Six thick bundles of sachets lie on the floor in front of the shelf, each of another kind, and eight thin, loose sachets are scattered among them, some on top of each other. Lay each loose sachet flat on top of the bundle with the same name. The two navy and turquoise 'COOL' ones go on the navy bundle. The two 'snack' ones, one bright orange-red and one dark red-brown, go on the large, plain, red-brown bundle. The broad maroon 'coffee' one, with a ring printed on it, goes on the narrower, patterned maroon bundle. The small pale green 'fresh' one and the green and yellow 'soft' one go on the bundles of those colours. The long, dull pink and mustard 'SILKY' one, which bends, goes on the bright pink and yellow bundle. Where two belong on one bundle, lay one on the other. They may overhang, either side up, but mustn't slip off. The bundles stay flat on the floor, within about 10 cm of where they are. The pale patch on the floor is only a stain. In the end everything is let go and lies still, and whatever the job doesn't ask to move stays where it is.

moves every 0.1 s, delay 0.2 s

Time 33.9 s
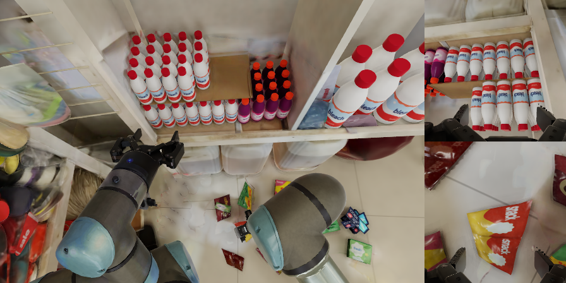C568 R523803260500600500463500593087 L456631310511554583401501513088

R501513498
R501513499
R501512499
R501511499
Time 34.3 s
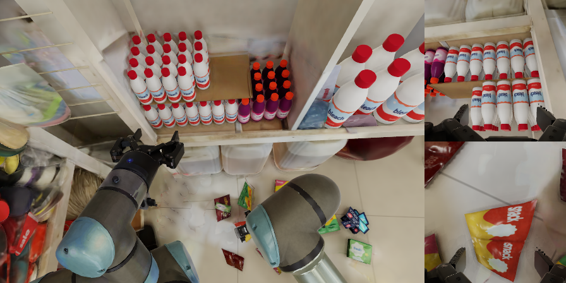C568 R523809259500600500463500593087 L456631310511554583401501513088

R501508499
R501506499
R501505499
R501504499
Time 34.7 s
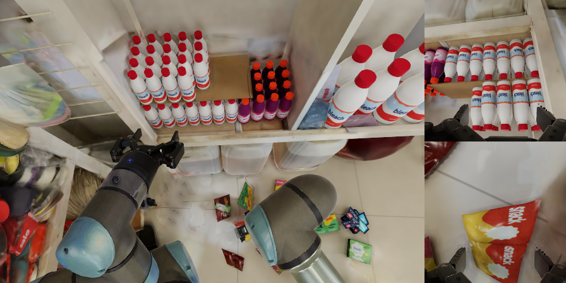C568 R523811259500600500463500593087 L456631310511554583401501513088

R500504500
R501503499
R501502499500500500471
R501501498500500500471
